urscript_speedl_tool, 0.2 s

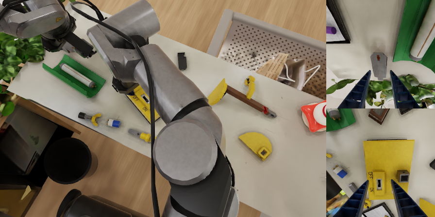R -67 663 261, 0 100 1, 77 -1 64, 44. L -327 708 441, -17 96 21, -50 10 -86, 39. Camera 758, 0 96 29, 100 0 0

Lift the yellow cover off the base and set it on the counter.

speedl(in_tool([-0.003, 0.001, 0.094, 0.07, -0.01, -0.01]), a=5) # right
rq_move(142) # right
speedl(in_tool([0.000, 0.000, 0.000, 0.00, 0.00, 0.00]), a=5) # left
rq_move(160) # left
